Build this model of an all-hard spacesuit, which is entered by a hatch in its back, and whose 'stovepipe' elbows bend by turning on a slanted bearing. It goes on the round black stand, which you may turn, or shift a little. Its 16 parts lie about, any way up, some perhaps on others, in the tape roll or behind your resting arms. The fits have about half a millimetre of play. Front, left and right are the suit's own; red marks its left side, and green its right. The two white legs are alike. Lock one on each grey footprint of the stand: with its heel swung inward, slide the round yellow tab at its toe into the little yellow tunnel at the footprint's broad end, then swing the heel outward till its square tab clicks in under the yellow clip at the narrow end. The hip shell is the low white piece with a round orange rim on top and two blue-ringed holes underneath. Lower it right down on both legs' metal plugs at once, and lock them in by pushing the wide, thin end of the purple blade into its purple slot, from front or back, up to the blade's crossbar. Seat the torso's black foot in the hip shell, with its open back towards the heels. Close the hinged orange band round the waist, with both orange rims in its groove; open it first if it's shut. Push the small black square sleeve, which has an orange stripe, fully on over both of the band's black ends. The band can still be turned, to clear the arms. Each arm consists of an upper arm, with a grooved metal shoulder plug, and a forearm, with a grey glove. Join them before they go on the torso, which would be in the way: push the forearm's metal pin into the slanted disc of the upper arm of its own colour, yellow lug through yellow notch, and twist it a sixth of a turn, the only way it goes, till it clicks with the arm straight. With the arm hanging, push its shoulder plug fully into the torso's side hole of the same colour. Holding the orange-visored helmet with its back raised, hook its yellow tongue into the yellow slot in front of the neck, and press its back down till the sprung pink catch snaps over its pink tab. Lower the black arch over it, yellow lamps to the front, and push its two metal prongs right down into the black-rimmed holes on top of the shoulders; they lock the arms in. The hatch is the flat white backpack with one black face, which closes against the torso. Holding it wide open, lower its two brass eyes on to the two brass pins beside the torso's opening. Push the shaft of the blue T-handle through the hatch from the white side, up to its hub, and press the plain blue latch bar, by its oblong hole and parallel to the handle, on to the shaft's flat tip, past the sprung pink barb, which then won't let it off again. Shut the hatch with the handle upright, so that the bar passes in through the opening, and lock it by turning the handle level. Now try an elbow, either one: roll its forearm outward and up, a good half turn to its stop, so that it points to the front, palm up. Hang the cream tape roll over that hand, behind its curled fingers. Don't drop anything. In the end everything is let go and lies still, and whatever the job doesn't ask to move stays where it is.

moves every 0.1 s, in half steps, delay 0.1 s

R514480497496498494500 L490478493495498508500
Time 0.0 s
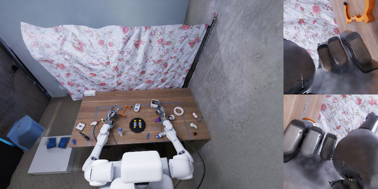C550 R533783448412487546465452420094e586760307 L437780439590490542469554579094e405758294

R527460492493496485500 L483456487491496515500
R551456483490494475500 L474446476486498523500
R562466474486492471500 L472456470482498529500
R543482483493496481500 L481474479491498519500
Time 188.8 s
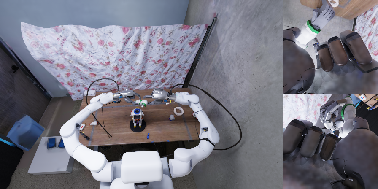C550 R510692399429566522561575473044e616707329 L493710406559576473553489584025e385691330

R525486482514502503500
R500510496
R488518501
R488512501502498500500
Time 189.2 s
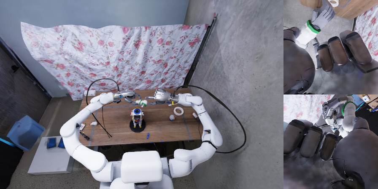C550 R513692397428564527560577477044e617707326 L493710406559576473553489584025e385691330

R488510501
R488510499
R490510501502500502500
R492508499
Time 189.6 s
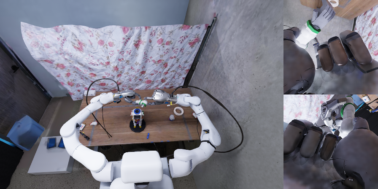C550 R510694398428564528560577479044e617709327 L493710406559576473553489584025e385691330

R496504498
hold
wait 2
R488510505
R479520509
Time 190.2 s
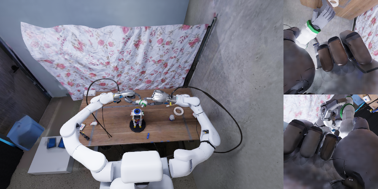C550 R509695398428563529559578479044e616711328 L493710406559576473553489584025e385691330

R478520506
R482516505
R484514503
R488512503
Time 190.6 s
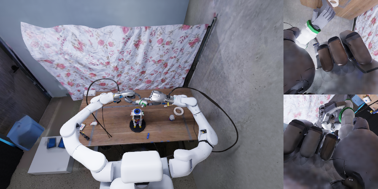C550 R506698400428563528559578479044e614713329 L493710406559576473553489584025e385691330

R490510501
R490508503
R490510503
R492508499502500500486
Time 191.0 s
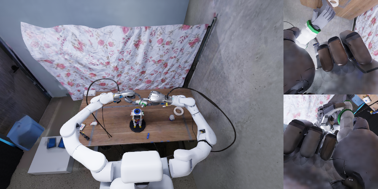C550 R503700400428563528559578479045e613714330 L493710406559576473553489584025e385691330

R494504496502500500486
R496500496500500500485
R498500498500500500491
R500500500500500500474
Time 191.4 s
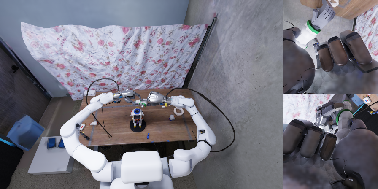C550 R503700400428563529559578480028e613715330 L493710406559576473553489584025e385691330

R500500500500500500474
R500500498500500500475
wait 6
L500500500500500500514
L500500500500500500508
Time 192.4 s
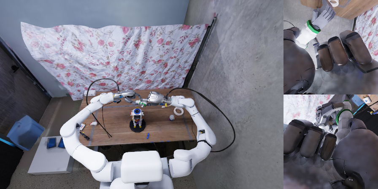C550 R503700400428563529559578480028e613715330 L493710406559576473553489584025e385691330

L496502502500500500520
L492504503500500500515
L487490507500500500507
L485476507
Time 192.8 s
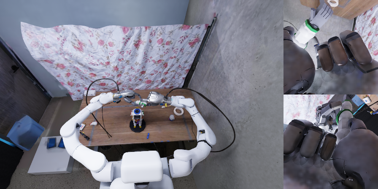C550 R503700400428563529559578480028e613715330 L491710406559576472553490584042e385690330

L483464509
L483460509
L483462511
L483462511
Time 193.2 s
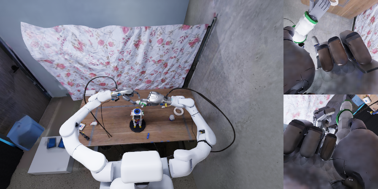C550 R503700400428563529559578480028e613715330 L488704407559576472553490584042e385689330

L489474507
L496488502
hold
hold
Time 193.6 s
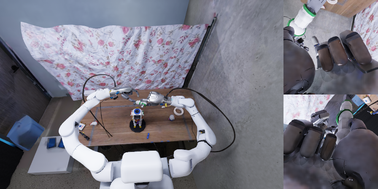C550 R503700400428563529559578480028e614715327 L487701408559576473553489584042e384687328

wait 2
R512518505498514504490 L482478495504498500500
R526536508497528508490 L463460489508496501500
R528544502492530503490 L449478477514492501500
R522536498488528501490 L449508460518490501500
R516524499490522501490e518512445 L457520459516490501500
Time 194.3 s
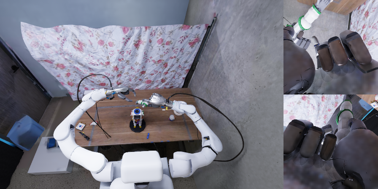C550 R508704402432561541550579465028e620716316 L478697404559579483548482586042e379686320

R514532503488518501490e505530460 L458532463512490499500
R511534509486520503490 L456542467510490499500
R511538513484520501490 L452552469508488499500
R509546511482518499490e496534474 L452556473508488497500
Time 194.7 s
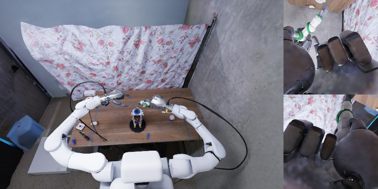C550 R510710404437564544543576451028e622719308 L469704398560580496542473587042e373688307

R511550515482518499490e491542479 L454558475508488497500
R509544515482518501490 L455560481504494496500
R506526506490510501490 L473536484502490498500
R506530504490508499490 L469540490502484498500e502440464
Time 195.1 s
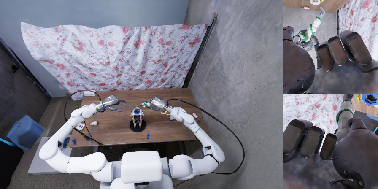C550 R512719407443570543538569439028e621724305 L461715394562578502537468587042e371689298

R509542511484514497490e493524491 L459542485506480498500e503438452
R511552513480516497490e491526491 L441560482510476499500e502452442
R509550509480514499490 L429582483510474499500e502468444
R511552509480514497490 L421594487510474499500e502482448
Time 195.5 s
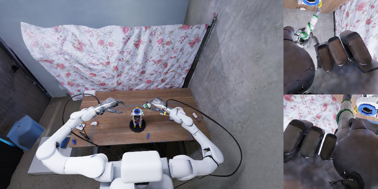C550 R515728410449576540532560427028e620727303 L457719394562578509531465588042e371684294

R512554507480514495490 L419602488510474499500e501496462
R512558505478516495490 L420600495510476501500e500504476
R514562503474516494490 L432588501506480504500
R510548501480512497490 L455554507504488504500
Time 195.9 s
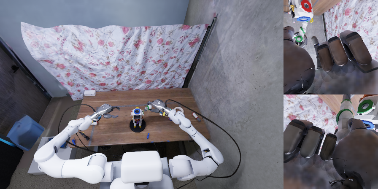C550 R519740411456584532525546415028e620727303 L444736394560577523519458589042e371684290

R512548501480514495490 L464540500504492504500
R518558499474518492490 L460544493506494506500
R508540497482510495490 L472532494502494504500
R506538496484512495490 L488514497
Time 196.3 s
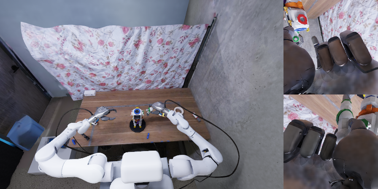C550 R522750411463590523518532407028e619728304 L438742394557578528518455588042e371685290

R514548497478516493490 L496504500
R506536494482510495490 L498504500
R498528496486510497490
R498532496486514497490
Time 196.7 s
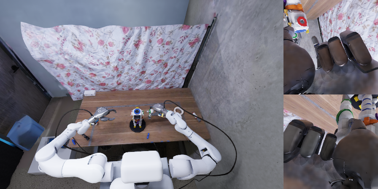C550 R525758411469594515509519402028e618729306 L438743394557578528517456588042e371685290

R496534494486512497490
R494522494490508497490
R488514497494506500490
R482508499498504500490
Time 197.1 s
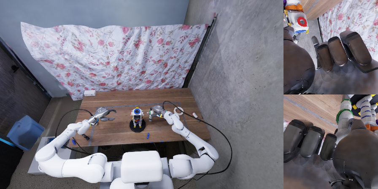C550 R525764410472595510502511401028e616732309 L438743394557578528517456588042e371685290

R480508497498504500490
R480506497
R482506497498504500490
R484508499
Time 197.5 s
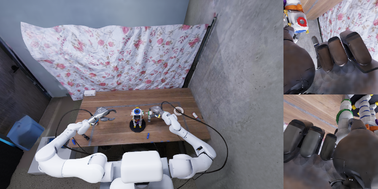C550 R522766410473596509499509400028e614734311 L437743394557578528517456588042e371685290

R482506499498502500490
R488502497
R494498500
hold
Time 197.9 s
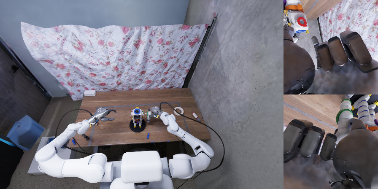C550 R520767410473596508498508400028e612735312 L438743394557578528517456588042e371685290

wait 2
R494496502 L500500500500500500500
R490496503504498502490
R492498501
hold
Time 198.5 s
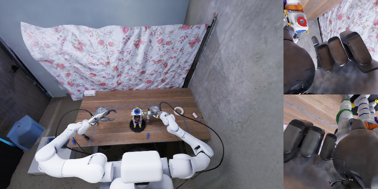C550 R519766410472595510499510401028e612736313 L438743394557578528517456588042e371685290

R502504498
hold
hold
hold
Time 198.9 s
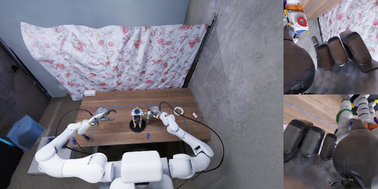C550 R519766410472595510499510401028e612736312 L438743394557578528517456588042e371685290

hold
R496500500
R490500501
R486500501
R486498501
R490498499
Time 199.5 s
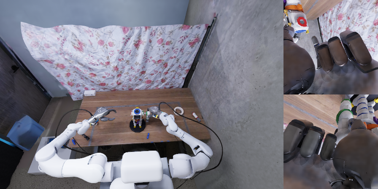C550 R517767410472595510499510400028e611737313 L438743394557578528517456588042e371685290

R492498499
R490498499
R486496499
R482498499
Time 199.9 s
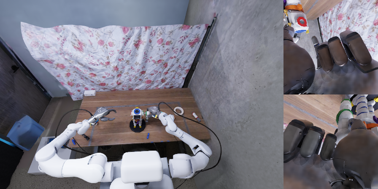C550 R516766410472595510498510401028e610738314 L438743394557578528517456588042e371685290

R480498497
R482500497
R500500500
R500500500
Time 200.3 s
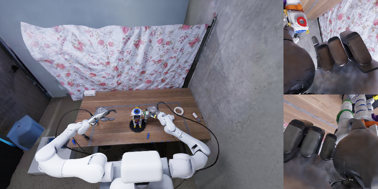C550 R513766410471595509499510400028e608738316 L438743394557578528517456588042e371685290

R502498504
R498500500
R500498500
hold
